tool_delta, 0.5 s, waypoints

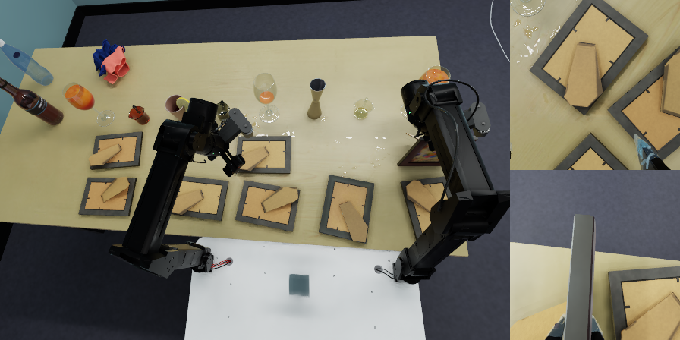R 421 769 333, 65 76 -5, -4 -3 -100, 13. L -164 716 319, 25 93 28, 57 9 -81, 82. Camera 943, -12 93 33, 99 13 0

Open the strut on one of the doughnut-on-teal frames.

R500483497499498500539 L507490568493476501499
